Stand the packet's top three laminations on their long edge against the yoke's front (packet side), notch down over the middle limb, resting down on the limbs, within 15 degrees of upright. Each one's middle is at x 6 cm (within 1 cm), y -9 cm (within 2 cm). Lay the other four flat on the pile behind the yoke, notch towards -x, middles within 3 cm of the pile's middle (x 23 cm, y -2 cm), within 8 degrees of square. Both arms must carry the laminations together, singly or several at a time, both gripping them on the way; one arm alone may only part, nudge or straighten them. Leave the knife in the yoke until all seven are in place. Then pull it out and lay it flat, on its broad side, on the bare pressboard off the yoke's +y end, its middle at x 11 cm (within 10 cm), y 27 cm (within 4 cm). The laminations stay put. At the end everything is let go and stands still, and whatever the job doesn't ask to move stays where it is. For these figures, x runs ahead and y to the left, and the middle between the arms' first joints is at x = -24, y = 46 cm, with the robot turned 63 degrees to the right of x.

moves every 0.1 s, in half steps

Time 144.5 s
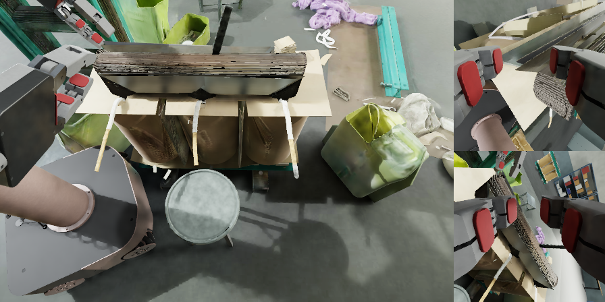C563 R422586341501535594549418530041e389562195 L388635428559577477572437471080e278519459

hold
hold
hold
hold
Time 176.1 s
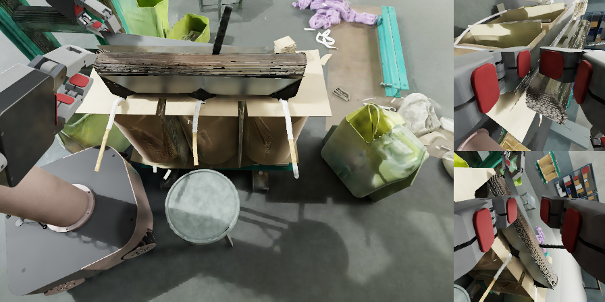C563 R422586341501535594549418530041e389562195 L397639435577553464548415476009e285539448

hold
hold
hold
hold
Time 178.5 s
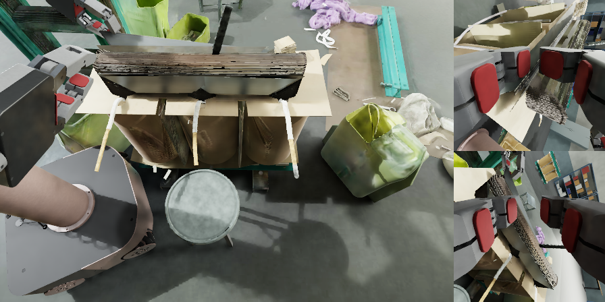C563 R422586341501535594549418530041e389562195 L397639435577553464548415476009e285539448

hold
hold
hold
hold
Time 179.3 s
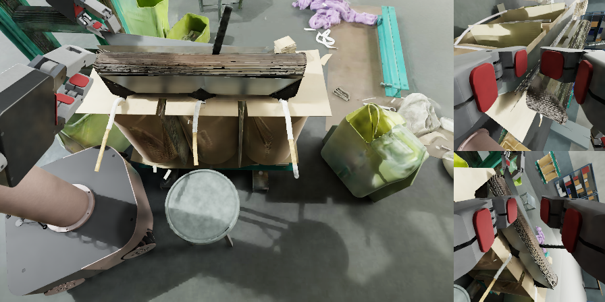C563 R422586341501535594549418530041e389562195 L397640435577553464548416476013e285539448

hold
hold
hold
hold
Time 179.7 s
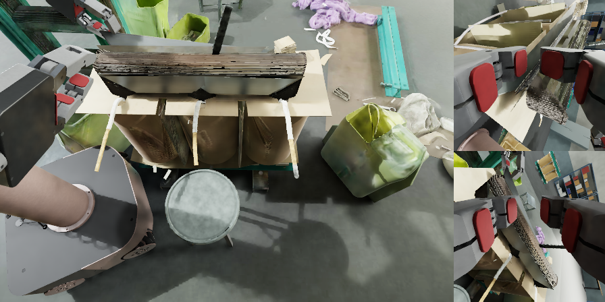C563 R422586341501535594549418530041e389562195 L397640435577553464548416476012e285539448

hold
hold
hold
hold
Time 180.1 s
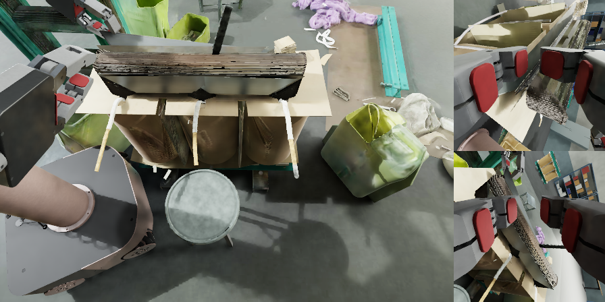C563 R422586341501535594549418530041e389562195 L397640435577553464548416476012e285539448

hold
hold
hold
hold
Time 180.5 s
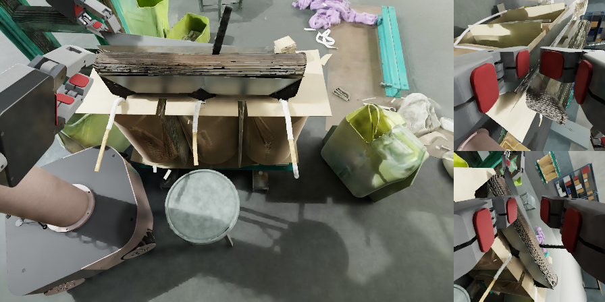C563 R422586341501535594549418530041e389562195 L397640435577553464548415476010e285539448

hold
hold
hold
hold
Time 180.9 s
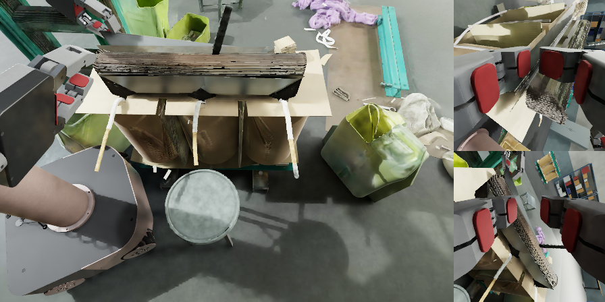C563 R422586341501535594549418530041e389562195 L397639435577553464548415476009e285539448

hold
hold
hold
hold
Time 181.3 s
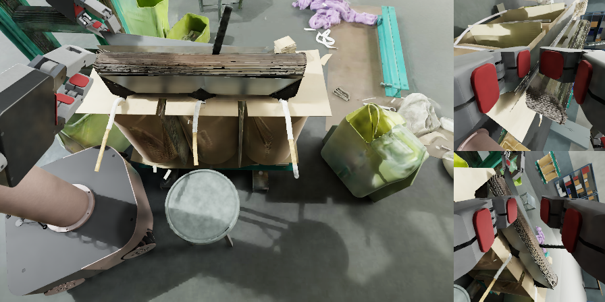C563 R422586341501535594549418530041e389562195 L397639435577553464548415476009e285539448

hold
hold
hold
hold
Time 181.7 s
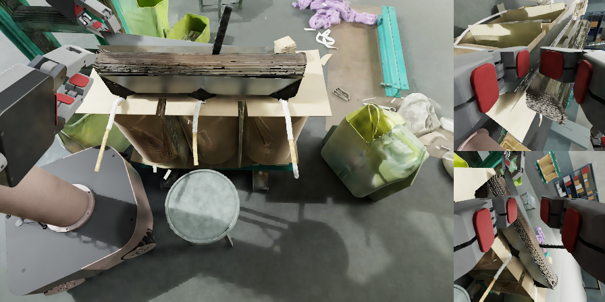C563 R422586341501535594549418530041e389562195 L397639435577553464548415476010e285539448

hold
hold
hold
hold
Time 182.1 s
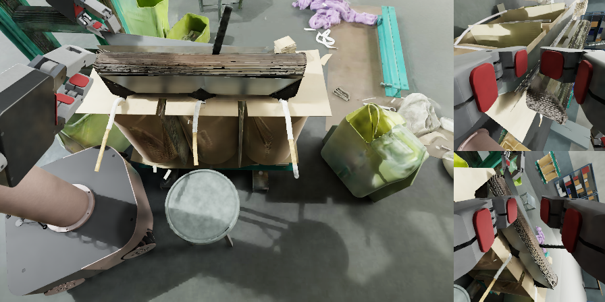C563 R422586341501535594549418530041e389562195 L397639435577553464548415476011e285539448

hold
hold
hold
hold
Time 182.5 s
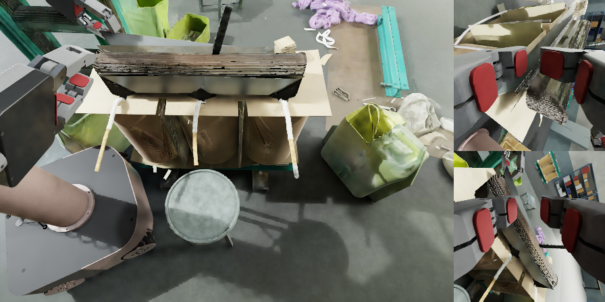C563 R422586341501535594549418530041e389562195 L397640435577553464548416476012e285539448

hold
hold
hold
hold
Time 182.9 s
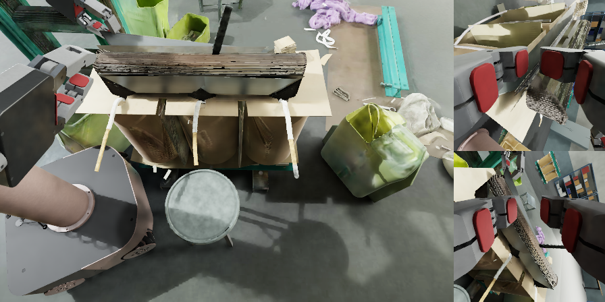C563 R422586341501535594549418530041e389562195 L397640435577553464548416476012e285539448

hold
hold
hold
hold
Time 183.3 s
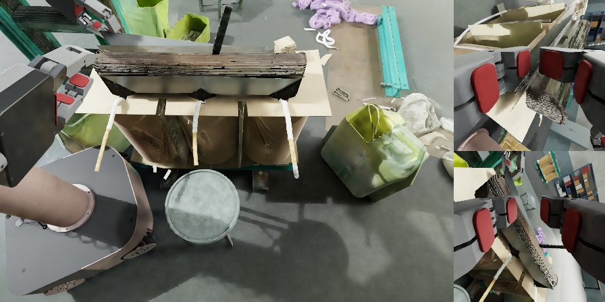C563 R422586341501535594549418530041e389562195 L397640435577553464548415476011e285539448

hold
hold
hold
hold
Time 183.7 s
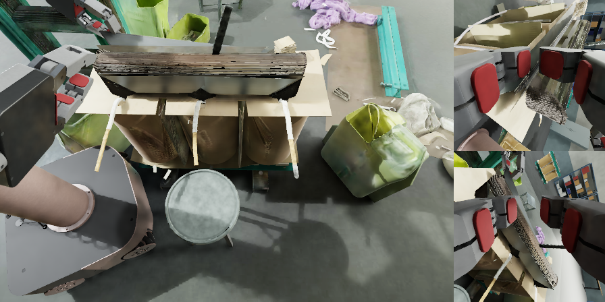C563 R422586341501535594549418530041e389562195 L397639435577553464548415476010e285539448

hold
hold
hold
hold
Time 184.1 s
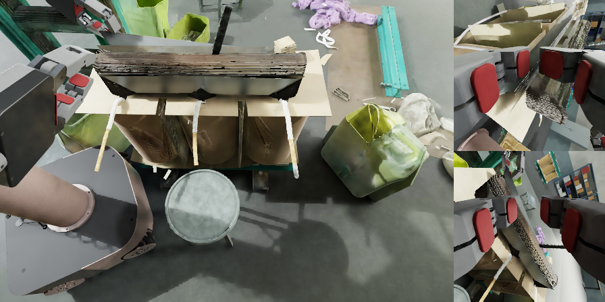C563 R422586341501535594549418530041e389562195 L397639435577553464548415476009e285539448

hold
hold
hold
hold
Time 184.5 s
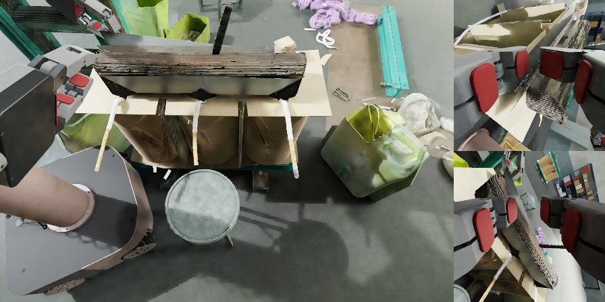C563 R422586341501535594549418530041e389562195 L397639435577553464548415476010e285539448

hold
hold
hold
hold
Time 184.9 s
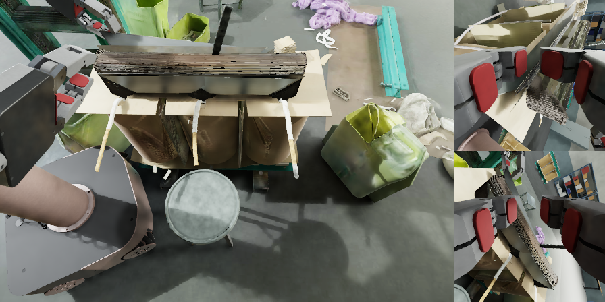C563 R422586341501535594549418530041e389562195 L397640435577553464548415476012e285539448

hold
hold
hold
hold
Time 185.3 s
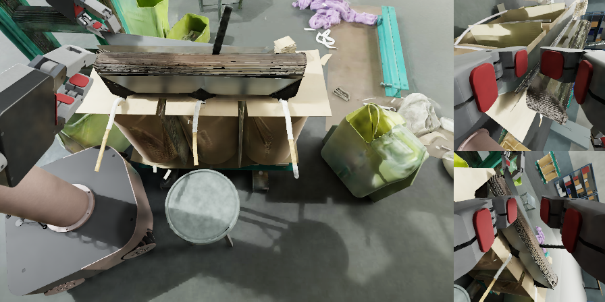C563 R422586341501535594549418530041e389562195 L397640435577553464548416476012e285539448

hold
hold
hold
hold
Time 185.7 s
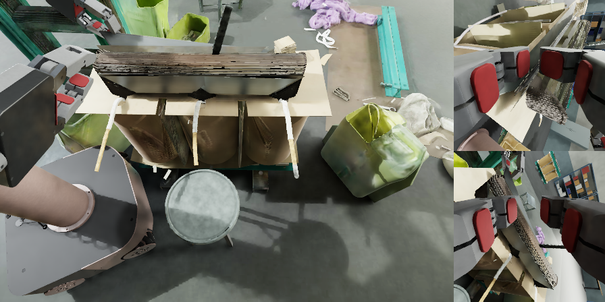C563 R422586341501535594549418530041e389562195 L397640435577553464548415476010e285539448

hold
hold
L497496501510502493500
L497492501520504490500
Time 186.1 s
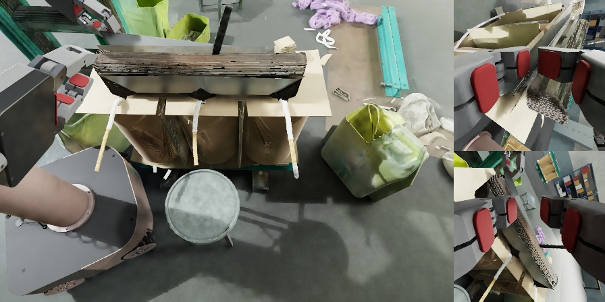C563 R422586341501535594549418530041e389562195 L397639435578553466545415471009e282540447

L498488499528504487500
L501480498533506482500
L499480497533506482500
L497484496533506482500
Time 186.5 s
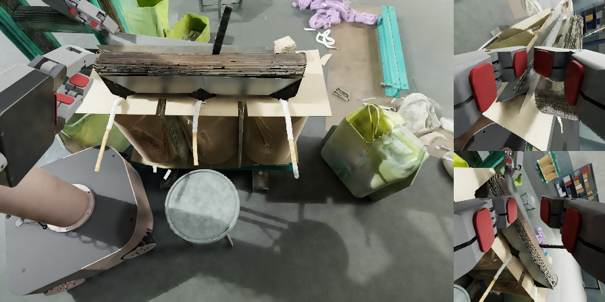C563 R422586341501535594549418530041e389562195 L397635435583550476533421448011e271543441

L494496489524504487500
L498502486516500490500
L497506483511496494500
L495510482505494498500
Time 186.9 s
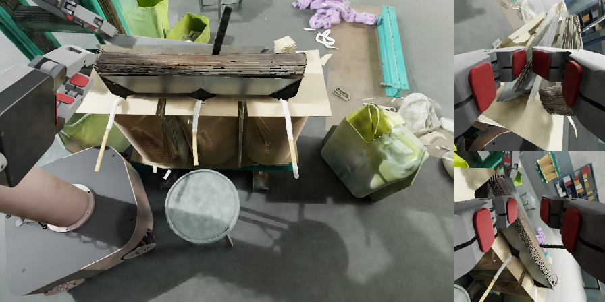C563 R422586341501535594549418530041e389562195 L396636433586548482528426440011e265547432

L496510480504494500500
L496510480504494502500
L497506483
L497506488501498498500
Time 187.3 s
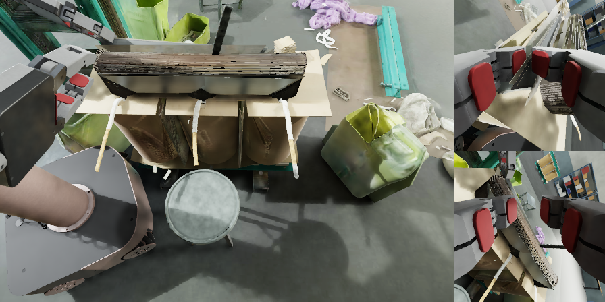C563 R422586341501535594549418530041e389562195 L395638429586549486531427439011e262550426

L498504495
hold
hold
hold
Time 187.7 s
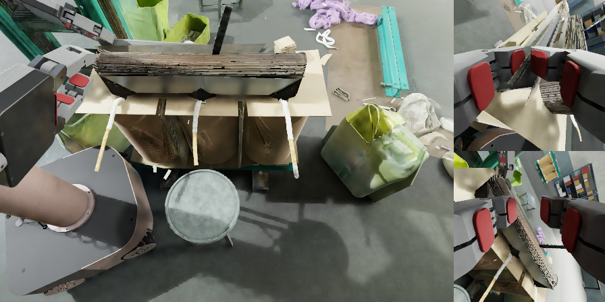C563 R422586341501535594549418530041e389562195 L395638428587548487531427439011e262551424

L500500500502500501515
L499502502502500501515
L500498509
L501496516
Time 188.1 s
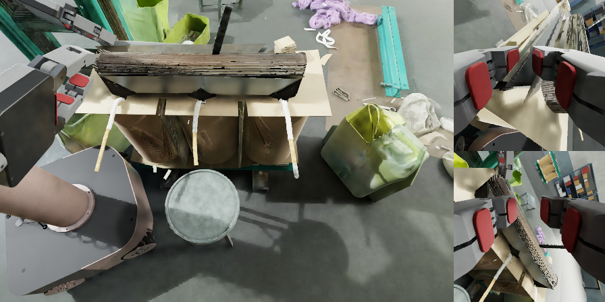C563 R422586341501535594549418530041e389562195 L394639429586549487532427439023e262550424

L502492528
L505490537
L515486538
L527482537
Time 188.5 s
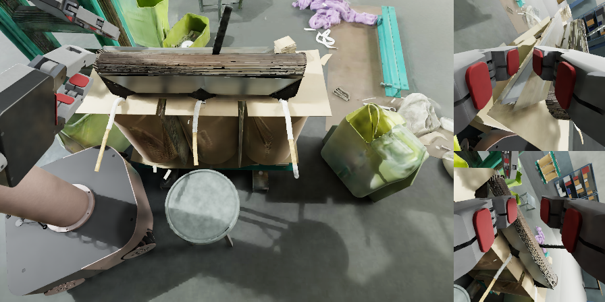C563 R422586341501535594549418530041e389562195 L397636436586549487532427439024e265549430

L552480526
L573484514
L590488500504502502500
L604490489
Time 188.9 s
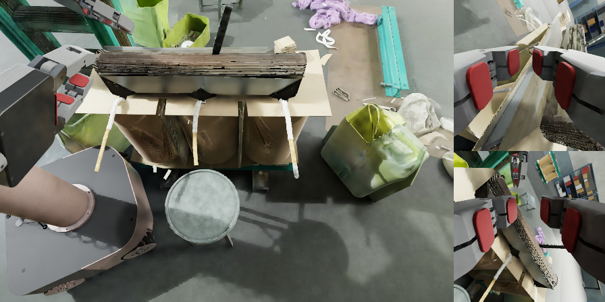C563 R422586341501535594549418530041e389562195 L413634438586550487532429438025e276550435

L613492485504502502500
L614492483504504502500
L611490484
L613492485504502500500
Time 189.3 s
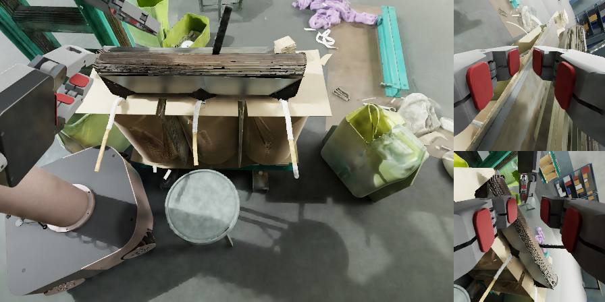C563 R422586341501535594549418530041e389562195 L436633435585551486532430436025e297551436

L610492483
L608494482502502501500
L586500481e603478478
L569504479
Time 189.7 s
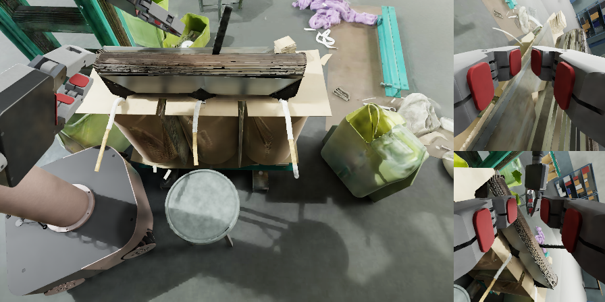C563 R422586341501535594549418530041e389562195 L456634431584552486531431434024e319548431

L549508481
L534508485
L517502492
hold
